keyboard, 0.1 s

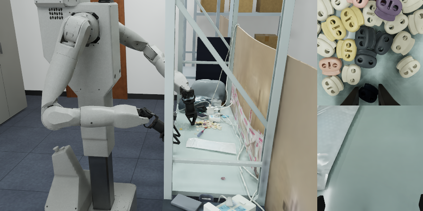R 101 688 1383, 82 56 -8, -10 -1 -100, 89. L 220 767 1767, 18 98 1, 7 0 -100, 19. Base. Camera 782, 0 34 94, 100 0 0

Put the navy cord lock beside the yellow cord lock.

R> x1 L> a3 r2 s1 e1 x13
